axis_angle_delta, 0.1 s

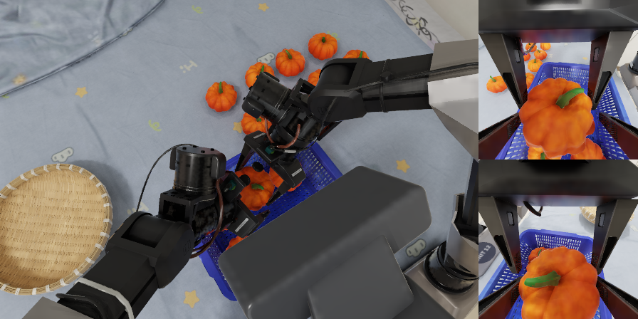R 303 -71 190, -9 56 -82, 99 16 0, 78. L 296 -48 189, 9 -62 -78, -99 -15 1, 91. Camera 176 46 747, 31 -20 -93, -54 -84 0

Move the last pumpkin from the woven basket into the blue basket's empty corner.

right position: 0.0 0.0 0.0; gripper: 3.7
left position: 0.4 2.4 1.1; rotation: -0.09 0.60 0.80 5.6; gripper: 9.2
